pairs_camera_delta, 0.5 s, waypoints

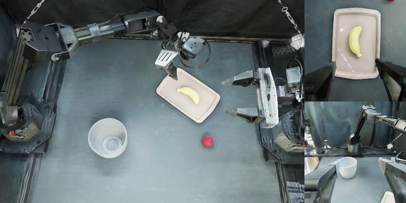R 188 -14 638, -100 -5 -3, 4 -91 42, 67. L 100 -109 890, 41 61 67, -56 75 -34, 68. Camera 902, 1 -41 -91

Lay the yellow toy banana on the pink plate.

done
